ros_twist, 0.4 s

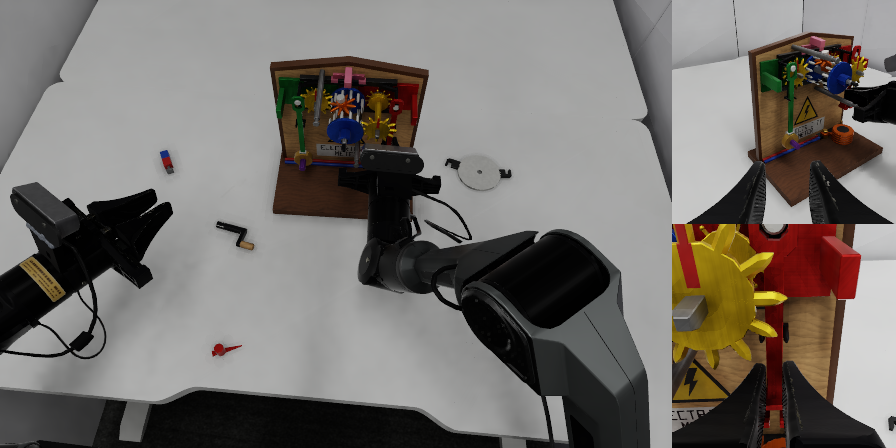R 490 -75 128, 99 4 -14, 3 -100 -4, 7. L 296 203 219, 83 -54 -17, -55 -84 0, 22. Camera 16 -43 702, 50 5 -87, 10 -99 0

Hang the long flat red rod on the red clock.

right_twist: {linear: {x: 0.006, y: -0.003, z: 0.002}, angular: {x: -0.06, y: 0.05, z: 0.02}}
right_gripper: {position: 0.000}
left_twist: {linear: {x: 0.000, y: 0.000, z: 0.000}, angular: {x: 0.00, y: 0.00, z: 0.00}}
left_gripper: {position: 0.023}
